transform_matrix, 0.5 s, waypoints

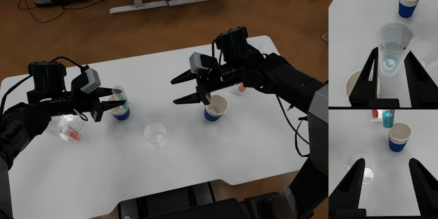R 353 -73 236, 11 89 -44, 99 -12 1, 54. L 379 85 212, 17 -89 -42, -98 -19 -1, 28. Camera 91 16 702, 42 -9 -90, -20 -98 0
right matrix: 0.046 0.993 0.109 0.353 0.437 -0.118 0.892 -0.073 0.898 0.007 -0.440 0.236; gripper: 0.054
left matrix: 0.072 -0.982 0.174 0.379 -0.417 -0.188 -0.889 0.085 0.906 -0.008 -0.423 0.212; gripper: 0.028

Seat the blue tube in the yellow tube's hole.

right matrix: 0.005 1.000 0.028 0.373 0.428 -0.028 0.903 -0.067 0.904 0.007 -0.428 0.249; gripper: 0.053
left matrix: 0.020 -0.999 0.044 0.376 -0.424 -0.048 -0.904 0.030 0.905 0.000 -0.425 0.209; gripper: 0.000
